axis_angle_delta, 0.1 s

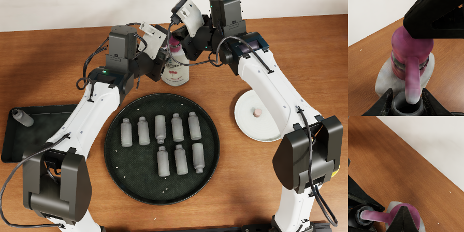R 512 1 254, 53 68 -51, 79 -62 0, 0. L 488 35 204, 60 -58 -55, -67 -74 5, 28. Camera 24 20 891, 37 0 -93, -5 -100 -2

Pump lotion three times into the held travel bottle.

right position: 0.4 0.2 1.9; rotation: 0.60 -0.56 0.57 0.7; gripper: 0.0
left position: 0.0 0.0 0.0; rotation: -0.35 -0.93 0.09 0.1; gripper: 0.0
